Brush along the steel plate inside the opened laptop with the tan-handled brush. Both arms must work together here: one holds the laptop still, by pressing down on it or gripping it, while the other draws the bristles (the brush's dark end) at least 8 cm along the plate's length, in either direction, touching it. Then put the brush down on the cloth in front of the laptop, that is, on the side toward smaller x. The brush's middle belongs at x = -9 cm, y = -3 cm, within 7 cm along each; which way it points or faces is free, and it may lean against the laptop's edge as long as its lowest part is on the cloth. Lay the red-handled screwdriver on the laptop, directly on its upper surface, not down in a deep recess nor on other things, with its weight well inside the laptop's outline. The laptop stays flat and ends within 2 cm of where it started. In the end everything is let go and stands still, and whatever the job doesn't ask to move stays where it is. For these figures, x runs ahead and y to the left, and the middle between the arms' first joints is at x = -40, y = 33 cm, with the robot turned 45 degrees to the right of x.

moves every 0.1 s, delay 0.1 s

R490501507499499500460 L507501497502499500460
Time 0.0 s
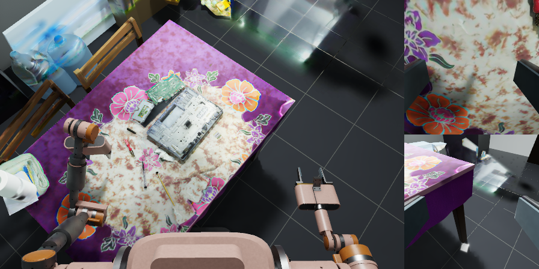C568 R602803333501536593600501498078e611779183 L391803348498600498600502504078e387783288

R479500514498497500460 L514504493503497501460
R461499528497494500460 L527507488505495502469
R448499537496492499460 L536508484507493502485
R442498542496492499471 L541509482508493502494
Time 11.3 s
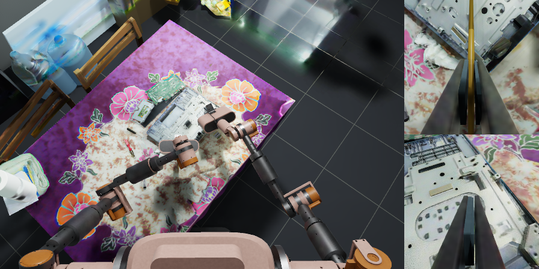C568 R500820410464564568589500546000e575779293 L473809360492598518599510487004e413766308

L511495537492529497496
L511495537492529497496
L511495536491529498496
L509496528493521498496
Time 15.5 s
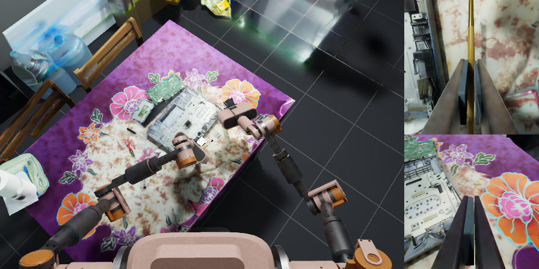C568 R526801407471561573593499537000e600780294 L499815356523595521570499428004e413772303

R542490497502504501500 L520529499503502498496
R529493498501503501500 L506531500
R514497498 L501521500e504510487
R504499499 L500511500e506508489
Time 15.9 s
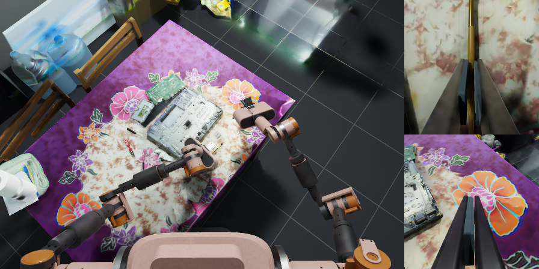C568 R540797406474560576594500533000e608782290 L503827356524594523568501427004e416775299

L501504500
hold
hold
hold
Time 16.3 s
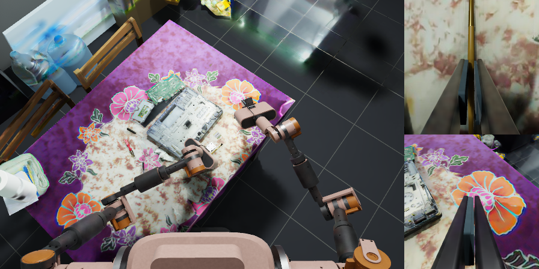C568 R540797406474560576594500533000e609782290 L504827356524594524569501427004e417776297

L501500500500500500526
L501499500500500500526
L500500500500500500513
hold
hold
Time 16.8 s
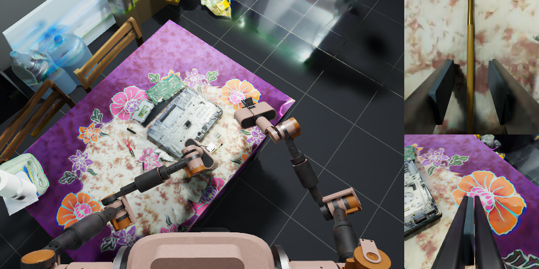C568 R540797406474560576594500533000e609782290 L504828356524594523569501427029e418776297

hold
L500492500
L500484500
L498471500499494500500
L496461501499489500500
L480468504500485499500
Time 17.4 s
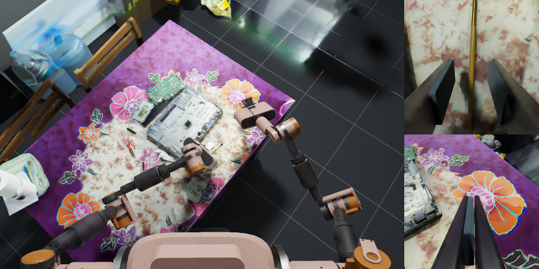C568 R540797406474560576594500533000e609782290 L502818355521595523574500433029e417776298

L463481507500481500500
L448492509499479501500
L442498509499478500500
L439500510499478500500
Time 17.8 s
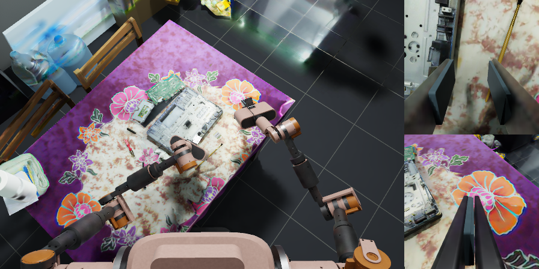C568 R540797406474560576594500533000e609782290 L484812359514595528591499458029e412777297

L438501509498478501500e468506497
L438500509498477501500e467503498
L438499510499478501500
L439499510499478500500
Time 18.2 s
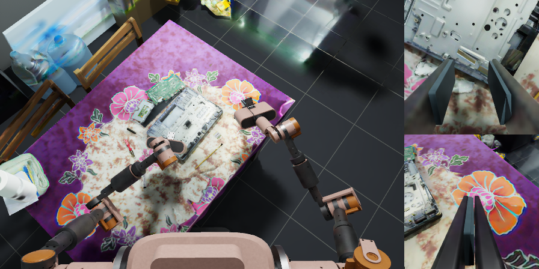C568 R540797406474560576594500533000e609782290 L459812362504596529599499490029e401780294

L439500509499477500500
L438500509499477501500
L438500509499477501500e477500497
L439500508499477501500e478499497
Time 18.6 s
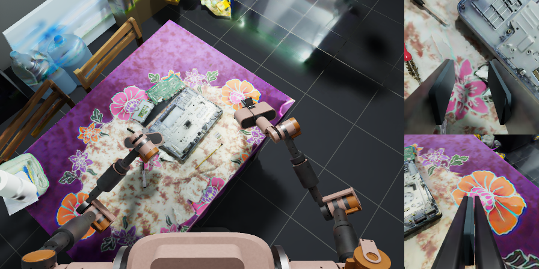C568 R540797406474560576594500533000e609782290 L434812366494596527597499524029e392781292

L439499509499478501500
L454499507499483500500
L468499505499488500500
L484500502499494500500
